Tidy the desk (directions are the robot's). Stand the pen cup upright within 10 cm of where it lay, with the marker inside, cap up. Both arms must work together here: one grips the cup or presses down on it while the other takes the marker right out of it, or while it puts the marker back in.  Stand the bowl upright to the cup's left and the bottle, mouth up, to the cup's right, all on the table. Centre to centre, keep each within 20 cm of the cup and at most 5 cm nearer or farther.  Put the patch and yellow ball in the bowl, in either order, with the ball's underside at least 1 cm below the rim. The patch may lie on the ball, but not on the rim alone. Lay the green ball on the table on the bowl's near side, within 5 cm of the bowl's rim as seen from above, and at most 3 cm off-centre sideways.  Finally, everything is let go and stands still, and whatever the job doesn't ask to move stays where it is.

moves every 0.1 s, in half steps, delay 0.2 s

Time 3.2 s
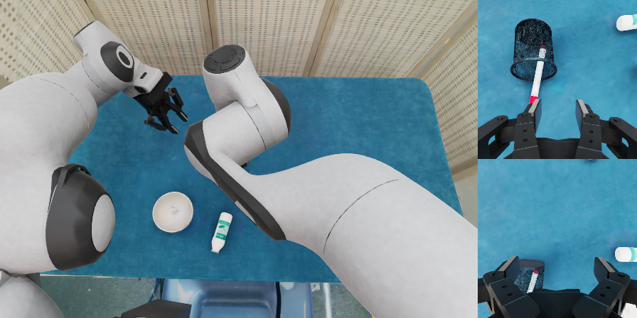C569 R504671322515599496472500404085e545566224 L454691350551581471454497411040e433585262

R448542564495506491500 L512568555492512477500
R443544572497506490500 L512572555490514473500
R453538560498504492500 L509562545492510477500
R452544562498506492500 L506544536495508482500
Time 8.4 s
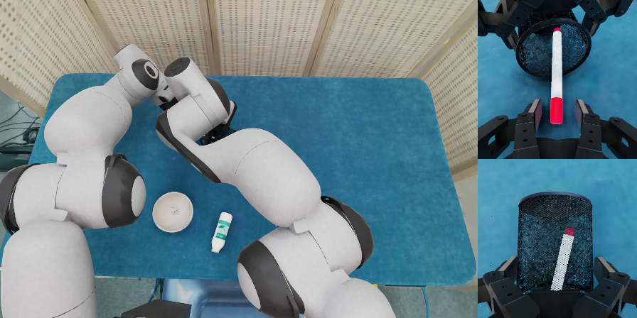C569 R486709345526596489464499407085e525613252 L465715355557572461444499417040e432611276

R504506503504500503460 L509496500500496496460
R504506503504500503460 L505496502501498497460
R504504500502500504460 L501498502499498498464
R505504497502500504460 L498498501499498498473
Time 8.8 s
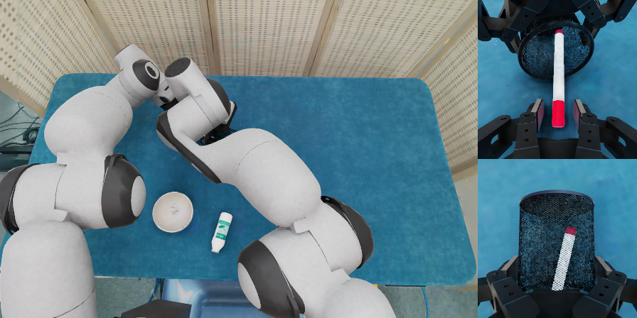C569 R485710346526596490464500407080e526612252 L467715355559571461445500416026e432611275

R505504497501500502460 L497500499499498498483
R504504495 L497500499499500498486
R502504495 L498500501500500500486
R502504495 L500500500500500500486
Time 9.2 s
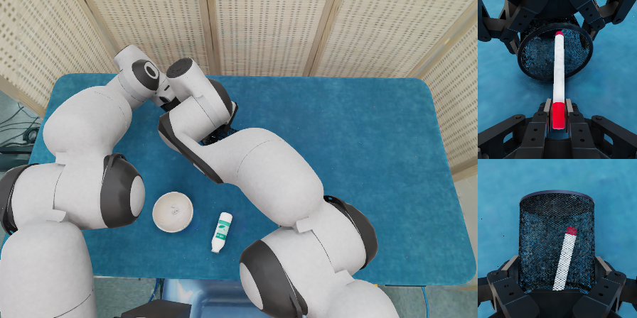C569 R486710346525597491464501407080e526611252 L467715355559571462446500416014e432611275

R502504495
R502504495
R502504495
R502504495
R503498494 L498486501
R503492494 L496474502
R514484488 L486454508
R522474481 L475440513
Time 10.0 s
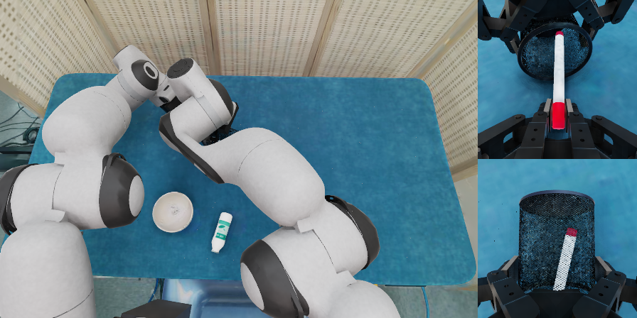C569 R486710346525597491464500407080e527610252 L467714356560571462446500416014e431610275

R536466474 L460434519
R541460471 L452438521
R534458475 L458456518495502503490
R529454478 L459468517494502506490
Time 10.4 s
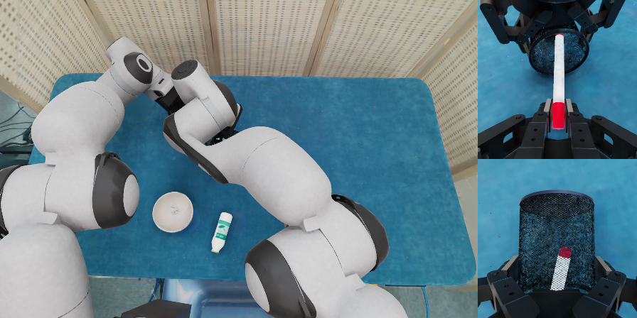C569 R491709343525596489464499407080e529606251 L463706358561571464446503416014e430608274

R523452479 L465478515494504506490
R518454483 L467484515494504506490
R516458487 L470490516494504506490
R510462493 L475498513494504506490
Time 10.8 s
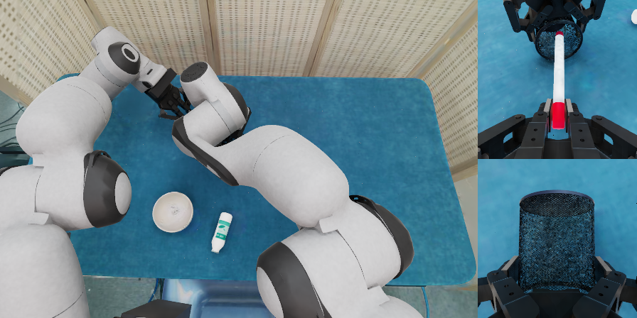C569 R496707339525596489464499407080e533599249 L459700361562570464447504415014e427608274

R502452499 L482496510493504508490
R496442505 L487492505493504508490
R491444509 L490494503493504508490
R491452509 L492498502495502507490
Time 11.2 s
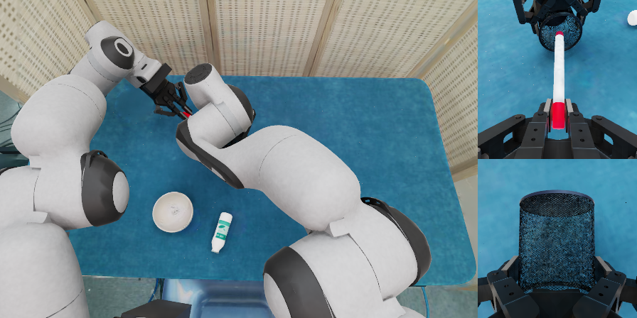C569 R498705337526596489464499407080e534594248 L457698362562570464447504415014e426609275

R490462507 L491504500494502506490
R492470507 L493506499494502506490
R492474507 L492506498494502506490
R490474507 L493506499494502506490
